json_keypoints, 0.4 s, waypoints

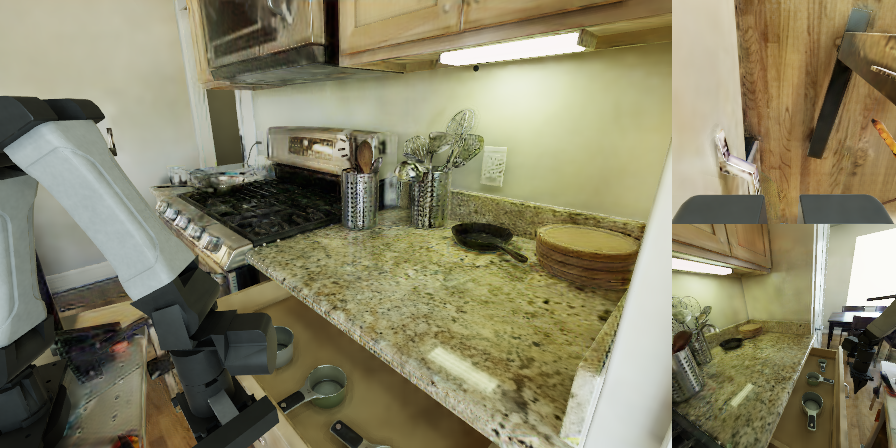R 228 -73 -86, 8 6 -100, -97 -21 -9, 0. Camera 222 -498 361, 45 83 -33, 87 -48 -3
{"arm": {"points": [218.8, -80.3, 33.9, 237.7, -71.2, -84.6, 218.2, -75.4, -86.4]}}

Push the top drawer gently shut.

{"arm": {"points": [221.9, -78.9, 4.3, 237.8, -74.0, -115.0, 218.3, -78.0, -116.1]}}
